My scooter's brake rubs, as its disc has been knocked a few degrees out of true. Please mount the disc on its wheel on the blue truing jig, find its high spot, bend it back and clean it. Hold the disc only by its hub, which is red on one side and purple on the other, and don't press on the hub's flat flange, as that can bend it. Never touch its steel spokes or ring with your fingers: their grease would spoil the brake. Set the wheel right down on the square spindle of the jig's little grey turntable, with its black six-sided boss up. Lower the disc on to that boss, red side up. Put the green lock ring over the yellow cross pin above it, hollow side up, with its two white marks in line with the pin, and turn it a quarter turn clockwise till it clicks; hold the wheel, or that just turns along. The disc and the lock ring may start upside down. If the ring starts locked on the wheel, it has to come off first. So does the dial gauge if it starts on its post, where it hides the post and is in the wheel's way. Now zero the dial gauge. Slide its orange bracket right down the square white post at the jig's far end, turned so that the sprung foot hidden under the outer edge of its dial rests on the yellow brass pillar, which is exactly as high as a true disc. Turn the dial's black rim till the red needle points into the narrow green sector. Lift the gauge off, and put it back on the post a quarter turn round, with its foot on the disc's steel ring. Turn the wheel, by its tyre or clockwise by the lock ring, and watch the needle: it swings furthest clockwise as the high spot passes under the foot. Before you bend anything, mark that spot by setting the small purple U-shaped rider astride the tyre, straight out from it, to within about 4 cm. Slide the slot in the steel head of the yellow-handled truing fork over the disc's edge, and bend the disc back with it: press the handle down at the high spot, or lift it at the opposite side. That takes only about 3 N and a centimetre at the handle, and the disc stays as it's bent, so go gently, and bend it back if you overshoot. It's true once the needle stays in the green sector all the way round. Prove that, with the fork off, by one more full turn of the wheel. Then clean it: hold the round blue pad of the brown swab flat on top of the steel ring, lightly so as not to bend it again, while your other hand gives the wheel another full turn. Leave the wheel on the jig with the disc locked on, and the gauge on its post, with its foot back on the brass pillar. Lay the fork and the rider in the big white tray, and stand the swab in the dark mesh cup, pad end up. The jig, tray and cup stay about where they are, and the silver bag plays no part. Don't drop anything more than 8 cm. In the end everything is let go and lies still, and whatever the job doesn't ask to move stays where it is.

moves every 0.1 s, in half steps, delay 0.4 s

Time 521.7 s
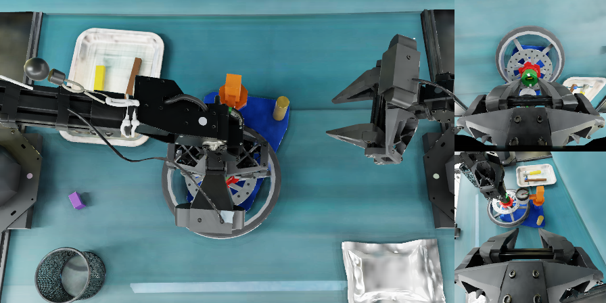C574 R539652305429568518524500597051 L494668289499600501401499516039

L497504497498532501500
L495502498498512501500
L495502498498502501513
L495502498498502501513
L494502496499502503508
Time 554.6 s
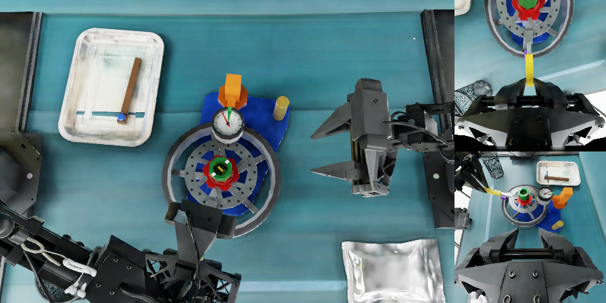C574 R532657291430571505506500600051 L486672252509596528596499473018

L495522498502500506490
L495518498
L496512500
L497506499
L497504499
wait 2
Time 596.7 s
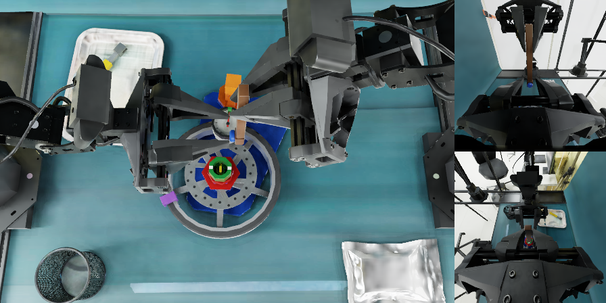C574 R500601287421561501502500600013 L496617289600502499499501400030

R513614426576444447490 L507540501427482554500
R512608435574440448490 L507548501426474556500
R509598438572438449490 L509554501427468558500
R507594439567434448490 L509558505436462559520
R507590439565432447490 L509554505439458557520
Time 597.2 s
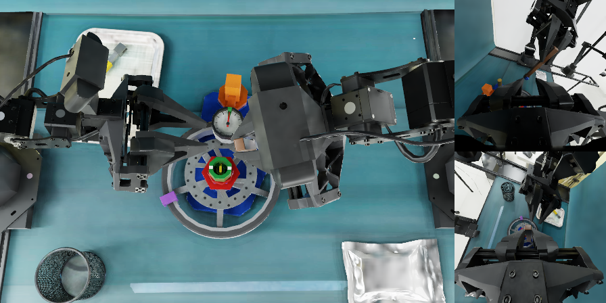C574 R501614280432573506482475595013 L491620289598521499505470405030

R507590439560430447490 L509554505442450559510
R507588439558428446490 L509554507446446559500
R507586439554428443490 L508554508453440558500
R506584441554428441490 L506552508457436559500
R503566455541446457490 L505552507463432558500
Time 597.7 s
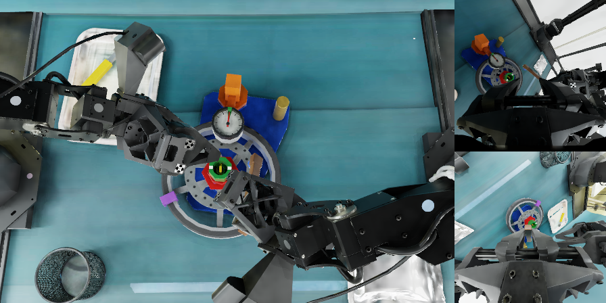C574 R505643264463589526420455540013 L493632290578563498553433447049

R501548471525464472490 L503552507468430559500
R498530490513484488490 L503550507474426558500
R496524500506496498490 L503550507481424558500
R495506504 L500550506487430553500
R498494505 L499548507492436549500
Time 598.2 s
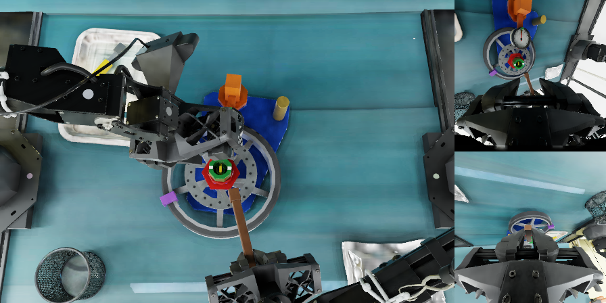C574 R508663253481588545402489481013 L494642290548588499588452501049

R500490506 L499544507498460531500
R500488506 L497540510500480515500
R503488507 L497524508500492506500
R502490506 L497512508
R502492504 L492508508
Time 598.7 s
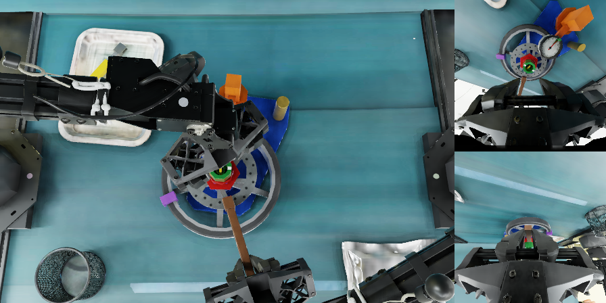C574 R507670251482586547404495473013 L495655290506600500582495558049

R499492503 L492506508
R499492503 L492506508
R499492503 L492504508
R499492503 L494506507
R500494500 L495504504
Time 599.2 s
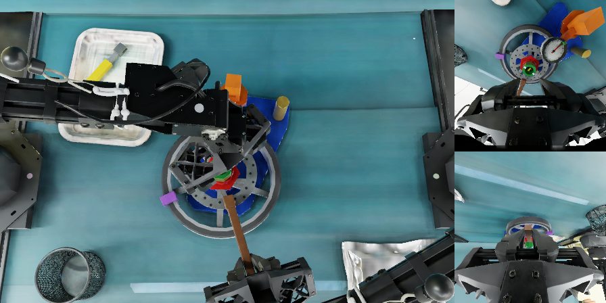C574 R508670252483586548404495473013 L496658290503600500579498561049

L496502502
hold
hold
hold
hold
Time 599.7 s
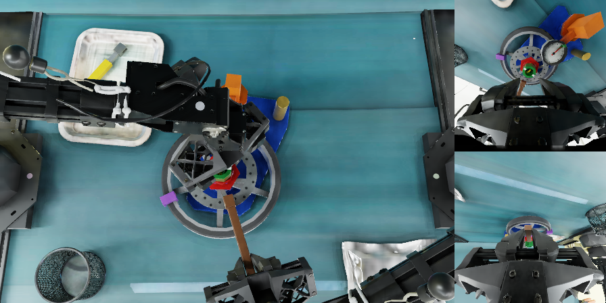C574 R508669252482586548404495473013 L495658291502600500578498562049

R500502500 L498514501
R501506502 L498528501
R501510502 L501536502
R500510500 L501534502
R498508501 L500524500
R498508501 L502520499
R498508501502500499490 L502518499
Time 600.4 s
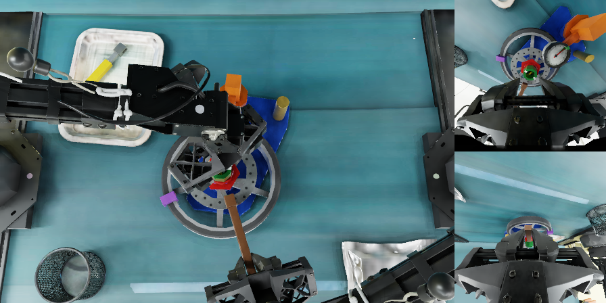C574 R508670252483586548404495474013 L495661291501600500578499563049

R500510500 L502520499
R500512500 L502516499
R499516503 L502510499
R499520503 L502506499
R499522503503500497490
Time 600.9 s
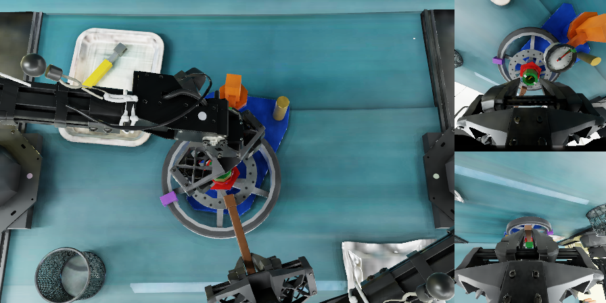C574 R508670252482586548404495474013 L495667291501600500578499563049

R501524502
R501522502
R501520502
R501520502
R501520502
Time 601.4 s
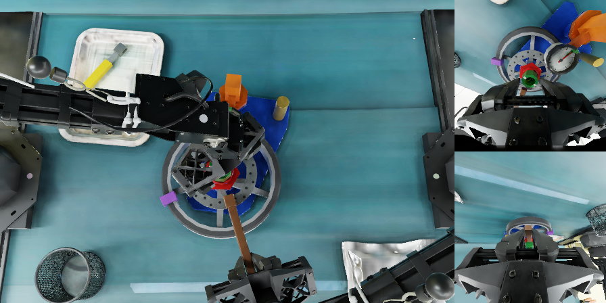C574 R508671252482586548404494474013 L495668291501600500578499563049

R500516500
R500510500
R502508499
hold
hold
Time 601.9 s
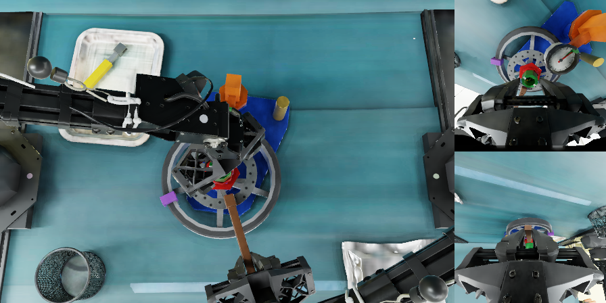C574 R508672253482585549404495474013 L495668291501600500578499563049

hold
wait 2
L500498500500500500488
L500498500498500501488
L500500500498500501493
hold
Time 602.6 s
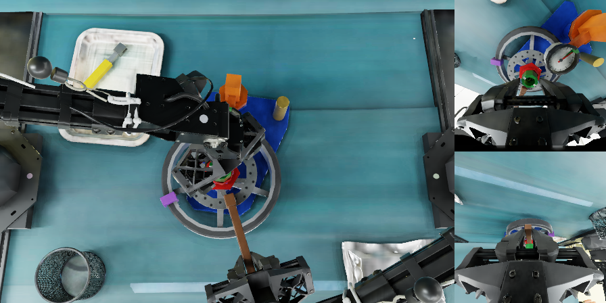C574 R508673253483585550404496474013 L495668291501600500578499563049

hold
hold
L500500500500524500500
L500500500500546500500
L500500500500578500500
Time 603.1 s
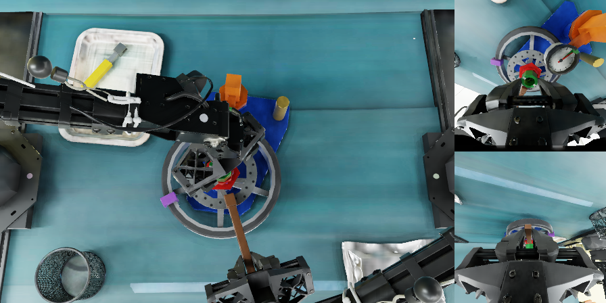C574 R508673253483585550404496474013 L495668291501600500578499563038

L500500500500600500500
R499500503 L500500500500612500500
L500498500501614502500
L500500500501614502500
L499498498500614500500
L499498498502614499500
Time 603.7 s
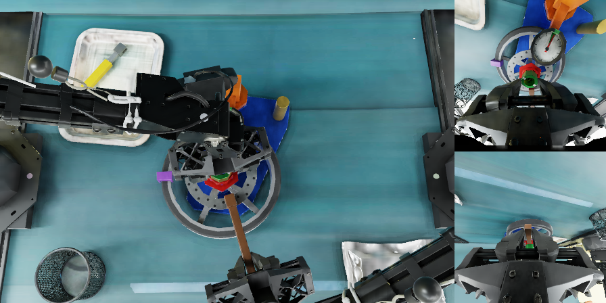C574 R508674252483585549404496474013 L496668291501600499599499513039

R500500500 L499498498502616499500
R500502500 L499500498502616499500
L498500501502614499500
L500500500502614499500
L501498502502614499500
